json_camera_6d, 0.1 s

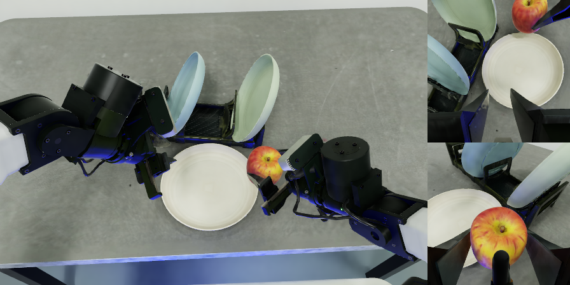R 97 44 611, -59 -21 78, 72 -57 39, 67. L -80 17 559, 44 15 88, 34 89 -32, 29. Camera 610, 0 -58 -82
{"right": {"position": [0.097, 0.044, 0.611], "rotation": [-0.364, -0.793, -0.489, 0.719, -0.573, 0.393], "gripper": 0.067}, "left": {"position": [-0.080, 0.017, 0.559], "rotation": [0.830, -0.441, -0.342, 0.338, 0.885, -0.319], "gripper": 0.029}}

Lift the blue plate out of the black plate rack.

{"right": {"position": [0.065, 0.044, 0.609], "rotation": [-0.356, -0.791, -0.498, 0.718, -0.573, 0.395], "gripper": 0.027}, "left": {"position": [-0.081, -0.010, 0.557], "rotation": [0.722, -0.606, -0.334, 0.481, 0.787, -0.387], "gripper": 0.030}}
